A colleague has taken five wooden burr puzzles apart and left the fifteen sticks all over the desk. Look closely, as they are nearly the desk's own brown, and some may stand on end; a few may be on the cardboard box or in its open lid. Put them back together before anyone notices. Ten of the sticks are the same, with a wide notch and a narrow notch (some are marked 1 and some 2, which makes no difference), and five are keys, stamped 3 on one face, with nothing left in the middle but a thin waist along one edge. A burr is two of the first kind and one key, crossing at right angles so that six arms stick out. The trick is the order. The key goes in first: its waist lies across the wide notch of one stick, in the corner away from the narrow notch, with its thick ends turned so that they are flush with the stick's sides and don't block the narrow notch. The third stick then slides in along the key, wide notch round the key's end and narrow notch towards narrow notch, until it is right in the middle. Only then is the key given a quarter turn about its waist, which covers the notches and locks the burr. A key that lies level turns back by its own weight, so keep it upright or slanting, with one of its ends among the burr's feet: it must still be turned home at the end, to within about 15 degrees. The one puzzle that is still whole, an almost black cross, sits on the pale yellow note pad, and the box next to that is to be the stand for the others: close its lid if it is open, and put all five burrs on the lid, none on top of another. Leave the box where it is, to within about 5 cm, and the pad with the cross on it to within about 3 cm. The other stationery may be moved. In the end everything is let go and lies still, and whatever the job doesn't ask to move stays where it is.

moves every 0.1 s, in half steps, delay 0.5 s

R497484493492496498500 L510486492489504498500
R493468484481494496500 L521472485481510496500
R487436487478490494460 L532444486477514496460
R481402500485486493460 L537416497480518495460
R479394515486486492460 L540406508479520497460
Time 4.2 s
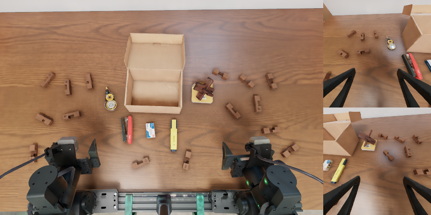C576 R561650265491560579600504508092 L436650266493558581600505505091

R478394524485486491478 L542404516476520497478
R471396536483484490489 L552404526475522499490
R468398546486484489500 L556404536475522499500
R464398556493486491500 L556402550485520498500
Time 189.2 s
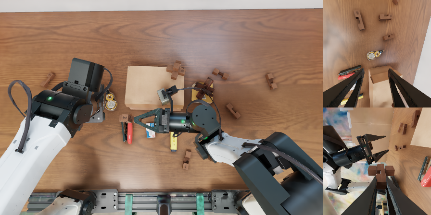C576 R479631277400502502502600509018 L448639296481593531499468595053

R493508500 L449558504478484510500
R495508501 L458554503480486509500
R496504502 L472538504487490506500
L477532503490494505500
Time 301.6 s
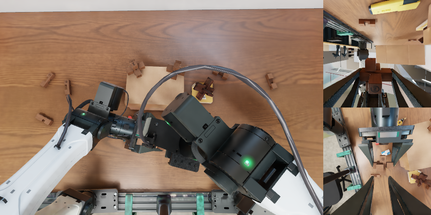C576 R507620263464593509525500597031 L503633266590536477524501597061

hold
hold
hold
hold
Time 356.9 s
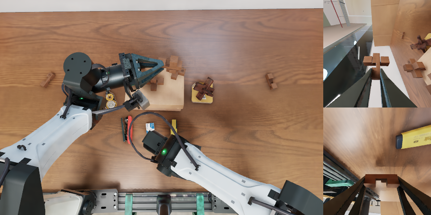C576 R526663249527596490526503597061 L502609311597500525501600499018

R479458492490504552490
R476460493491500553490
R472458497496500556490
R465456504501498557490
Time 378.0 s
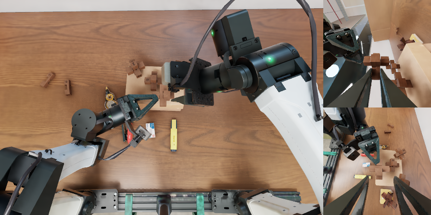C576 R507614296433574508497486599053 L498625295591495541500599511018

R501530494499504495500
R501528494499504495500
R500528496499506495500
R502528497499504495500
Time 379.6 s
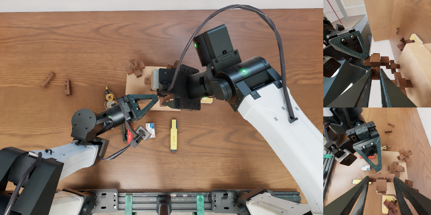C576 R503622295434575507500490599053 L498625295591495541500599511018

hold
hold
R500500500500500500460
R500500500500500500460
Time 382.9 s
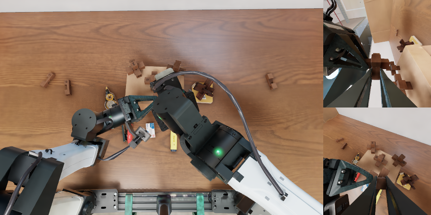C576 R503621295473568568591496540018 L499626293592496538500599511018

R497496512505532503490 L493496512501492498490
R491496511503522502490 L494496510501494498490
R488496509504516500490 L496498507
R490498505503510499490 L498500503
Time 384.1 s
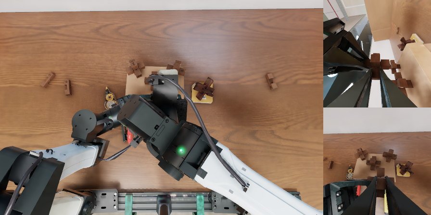C576 R502621297498566575600500502018 L498625295591495542501599512018

R497500498
R497500498
R497500498
R497500498
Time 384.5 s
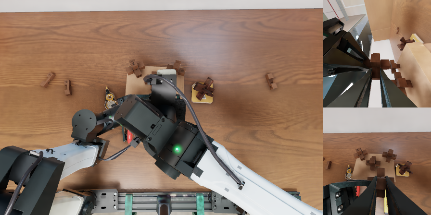C576 R502621297500566575600498501018 L498625295591495542501599511018

R496500500
R496500500
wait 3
L500500500500502500519
L501500498500502500519
L501498498500502500515
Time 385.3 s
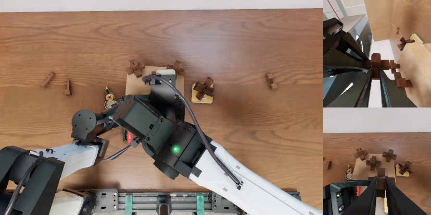C576 R502621297500566575600498501018 L498625295591495542501599511018

R503504502 L506492494
R503504502 L506492494
R504504500 L506492494
R504504500 L491494488
R504504500 L476494481
R504504500 L456496471
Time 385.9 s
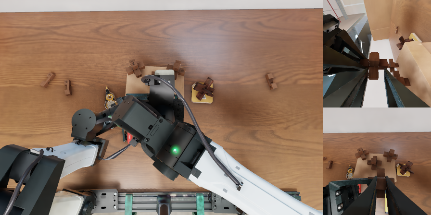C576 R501621297499567575600499502018 L497626295590495543500599510035

R506502501 L445502460
R515504514502502501490 L449512469489504503500
R522506525500500507490 L457514481482502503500
R534514530498500511490 L465496495485498502500
R547512531497502510490 L469484500492496502500
R540502519500502507490 L479478499497496501500
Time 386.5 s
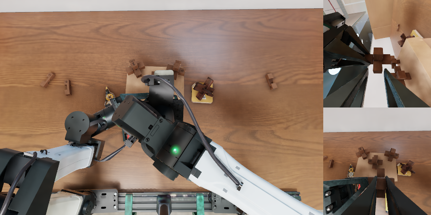C576 R500621297498568574600500503018 L491624294589493545501599513035

R533494511501502505490 L487474499504498500500
R532496505 L490474501507500500500
R534498506501502503490 L491474504507500500500
R531496507 L492476505506500501500
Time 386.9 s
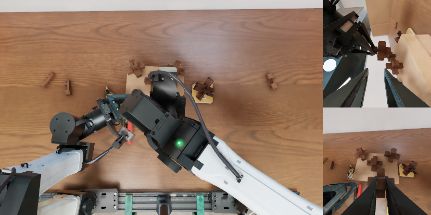C576 R503625301496569572600504502018 L484624295587498550500600504035

R526494507503504502490 L493478503506500501500
R525492506 L495478501507500500500
R526492507503504502490 L493480503507500500500
R529492506 L493478503506500501500
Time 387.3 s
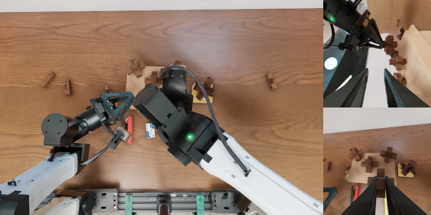C576 R507627302495571571600506501018 L481621295585497552500600507035

R525488506 L493480503506500501500
R519486504 L497486501
R513482506 L499494502
R515482507
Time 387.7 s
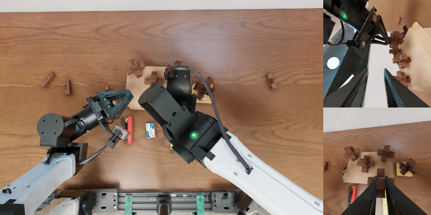C576 R509629302496572570600506499018 L481618296585496553500600508035

R516482505
R516482505
R511486504
R508492502
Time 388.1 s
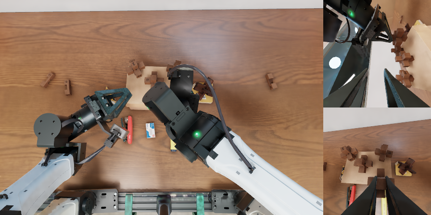C576 R510630302496572569600507499018 L480616296584495553500599510035

R504500500
hold
hold
hold
hold
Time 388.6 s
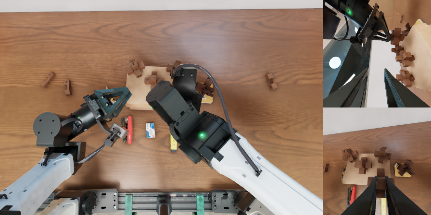C576 R511628303495570571600508499018 L480616296584495553500599510035

hold
R500514507496502495490
R499528509492502493490
R497538512492502490490
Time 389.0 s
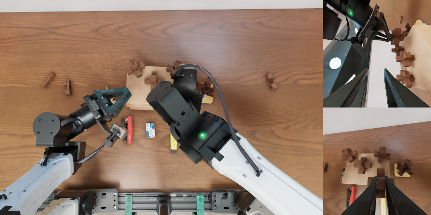C576 R512628302496570571600507499018 L480616296585495553500599511035

R496536511491500492490
R496532511492500493490
R496526511494500494490
R493528512492500493490
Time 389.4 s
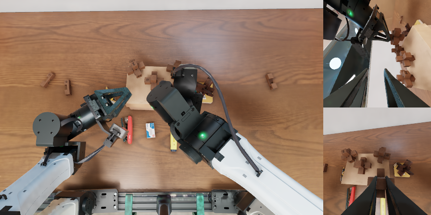C576 R512628303496570571600507498018 L480616296585495553499599511035

R491528511492500493490
R491522511493500496490
R491518511
R491518511495500497490
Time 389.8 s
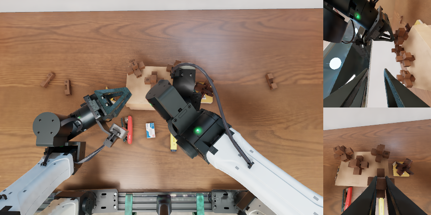C576 R513633304499573569600503498018 L480616296585495553499599511035

R489516510
R488512509
R488510509
R489510510
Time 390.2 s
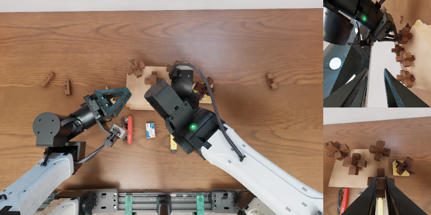C576 R513636304502574567600501497018 L480616296585495553499599511035

R489510510
R488510509
R492510505
R496510500
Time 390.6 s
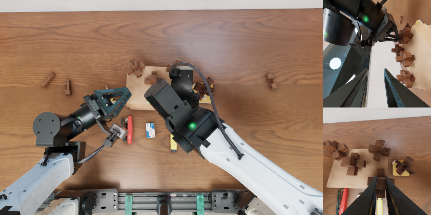C576 R513637304502575566600500497018 L480616296585495553499599511035

R497510498
R498510496
R499510495
R499510495
R500508496
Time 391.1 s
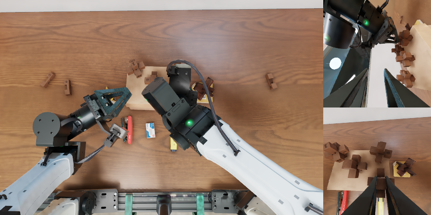C576 R512637306502574567600500497018 L480616296585495553499599511035

R500508496
R500508496
R500508496
R500506496
R500506496
R499506497
R499506497
R499506497
R499506497
R499506497
R501506498
R501504498
R499506497
R499504497
R501504498
R501502498
R500498500
R500498500500500500528
R500498500500500500528
R502496501502500501520
R499488502
R501488503
R501490503
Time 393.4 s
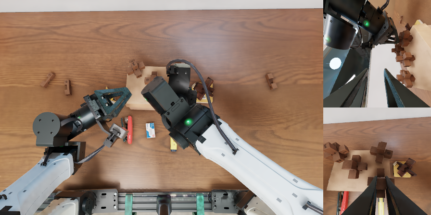C576 R512638305502576565600499497024 L480616296585495553499599511035

R501474503507500504500
R502460501511500509500
R503436499516500512500
R505416499520502517500
R506396501526502518500
R510392499528504519500
R519406500516494512500
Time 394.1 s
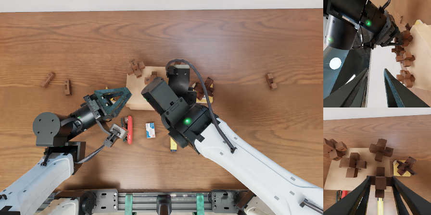C576 R512638305502576564600499498044 L480616296585495553499599511035

R526420499506484506500
R550442514501482503508
R561446530504482505508
R543450526509486505505
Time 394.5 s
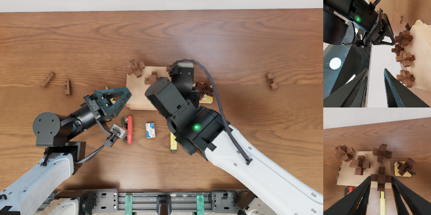C576 R511629304495572569600507499044 L480616296585495553499599511035

R543466521510484503500
R551482524508484502500
R558488523508488502500
R558492523509486501500
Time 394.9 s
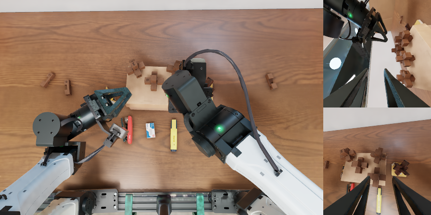C576 R519625305490575566599510503051 L480616296585495553499599511035

R559494522511484502500
R563494524512486503500
R565496520513486501500
R565498520515484502500
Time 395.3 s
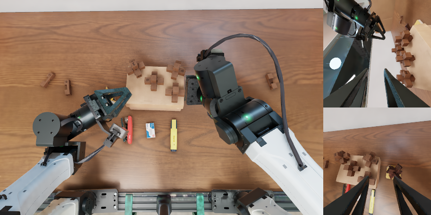C576 R529626309486576564599512507052 L480616296585495553499599511035

R564500518516484500500
R565502516517484499500
R566506514517484499500
R566508514517484499500
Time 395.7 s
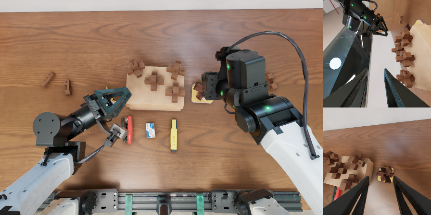C576 R540631313482575564598514511052 L480616296585495553499599511035

R568514511518484497500
R568518508518484497500
R570520505519486495500
R569518502520486494500
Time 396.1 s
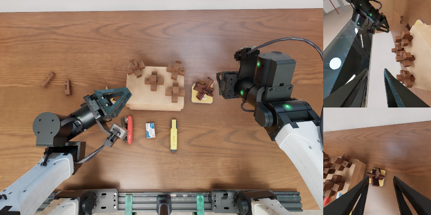C576 R553634316478571567598516515052 L480616296585495553499599511035

R569518497520486494500
R570516496523486493500
R571516494524488491500
R571516491525490489500
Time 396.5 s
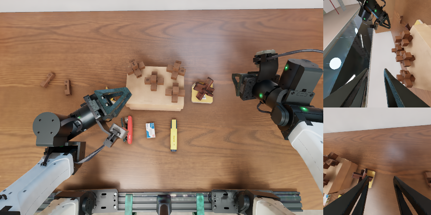C576 R567639318475566571597516519052 L480616296585495553499599511035

R570516488525490489500
R544508494519490492500
R543508491518492490500
R552508491522494487500
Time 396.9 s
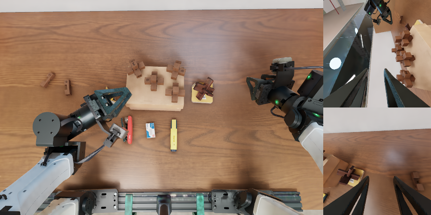C576 R580644317474559576597513523052 L480616296585495553499599511035

R572518485524498487500
R548516489516496489500
R544520489512498491500
R552520491515502490500
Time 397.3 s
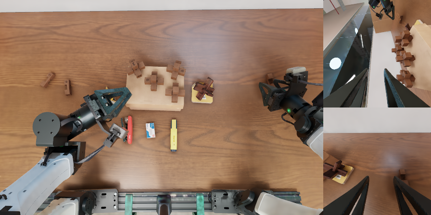C576 R590648315474552581596508526052 L480616296585495553499599511035

R562528486514506492500
R553528485510506495500
R531528495505504496500
R515526502
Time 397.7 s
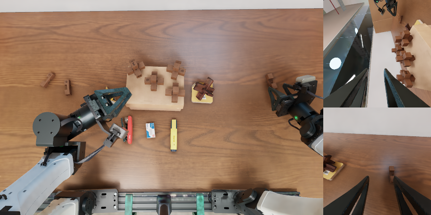C576 R600653313476546586597502526052 L480616296585495553499599511035

R509526505501500498500
R510520503
R511514504501500498500
R513508506
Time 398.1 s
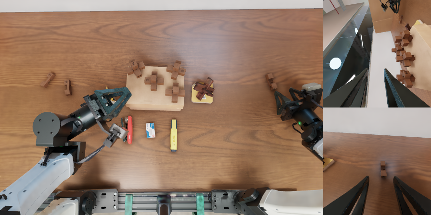C576 R609659311481541589598499522052 L480616296585495553499599511035

R515504509503502495500
R517502510503502495500
R517502510
R519498511503502495500
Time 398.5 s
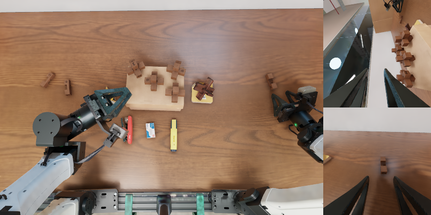C576 R608665310479543588598502522052 L480616296585495553499599511035

R521492512504502493500
R522486513507502492500
R521482515507502492500
R521482515507502492500
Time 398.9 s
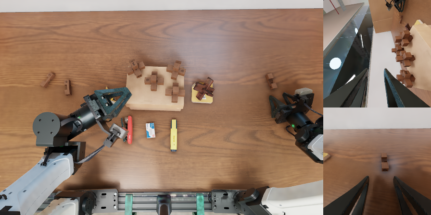C576 R608669310478544587597504522052 L480616296585495553499599511035

R521482515505502491500
R521482515505502491500
R518484513504502493500
R514488508503502495500
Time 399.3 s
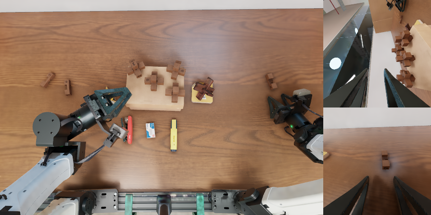C576 R608670310478544587597505522052 L480616296585495553499599511035

R510492506
R508494502
R506494501
R504496500
